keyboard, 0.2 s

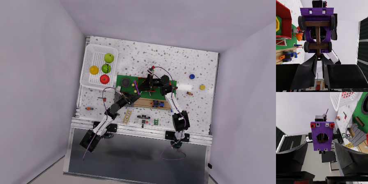R 10 1218 77, -100 5 -2, 6 100 -8, 86. L -7 1217 17, 78 1 62, -5 -99 9, 14. Camera 1429, -1 100 4, 100 1 0

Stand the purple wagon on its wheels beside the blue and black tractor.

R> a6 L> f1 w1 x14
